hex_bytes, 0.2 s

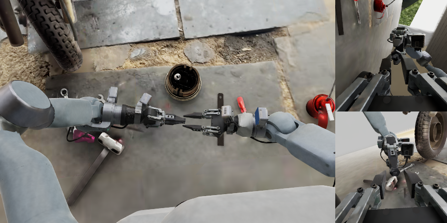R 61 958 233, -99 6 8, 10 21 97, 34. L 41 957 234, 99 12 -7, 13 -97 19, 17. Camera 1192, 0 96 27, 100 0 0

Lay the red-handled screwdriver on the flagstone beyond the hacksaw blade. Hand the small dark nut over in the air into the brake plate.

7FC7F78317F47FA7FCFFF800800800800800800FFF
